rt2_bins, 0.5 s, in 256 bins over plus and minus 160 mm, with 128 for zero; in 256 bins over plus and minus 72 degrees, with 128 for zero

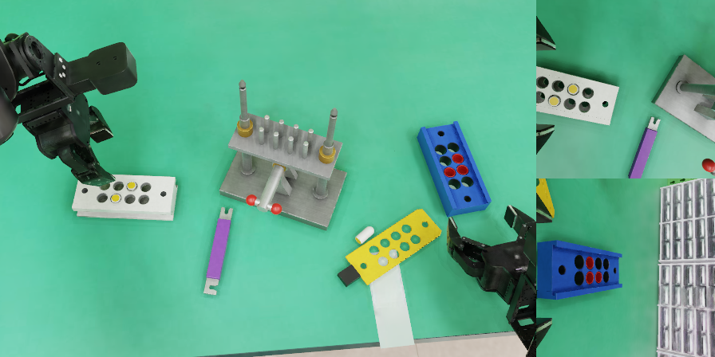R 497 -276 32, 93 15 -34, 16 -99 0, 85. L 577 262 111, -2 -32 -95, -99 -13 7, 69. Camera 150 52 831, 47 -2 -88, -5 -100 0

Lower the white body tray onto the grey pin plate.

0 128 128 128 128 128 128 51 120 143 99 158 125 106 56
